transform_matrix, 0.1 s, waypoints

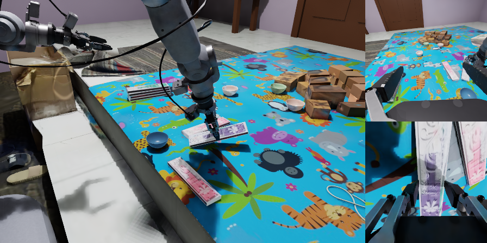R 660 -104 51, 41 3 -91, 48 84 24, 49. L 421 205 320, 95 -15 -28, -15 -99 0, 100. Camera 149 -686 530, 47 73 -49, 84 -54 0
right matrix: -0.776 0.480 0.409 0.660 0.538 0.842 0.031 -0.104 -0.330 0.245 -0.912 0.051; gripper: 0.049
left matrix: 0.273 -0.150 0.950 0.421 -0.039 -0.989 -0.145 0.205 0.961 0.002 -0.276 0.320; gripper: 0.100

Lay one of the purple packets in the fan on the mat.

right matrix: -0.775 0.480 0.411 0.666 0.539 0.842 0.032 -0.101 -0.330 0.246 -0.911 0.022; gripper: 0.004
